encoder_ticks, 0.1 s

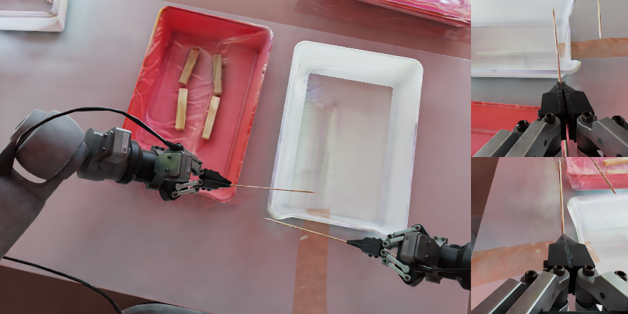R joints -95 25 37 105 30 9 -67, 264 -209 135, 7 83 -56, 100 -8 0, 1. L joints 67 -53 -13 -114 -4 21 63, 319 14 132, 10 -81 -57, -99 -12 -1, 1. Camera 137 -40 1004, 26 5 -97, 21 -98 0
969,2328,2470,3239,2388,2153,1291,1,2808,1449,1897,747,2001,2289,2770,1

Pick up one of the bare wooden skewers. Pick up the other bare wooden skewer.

1011,2326,2437,3226,2388,2148,1285,0,2761,1419,1931,771,2015,2307,2771,0
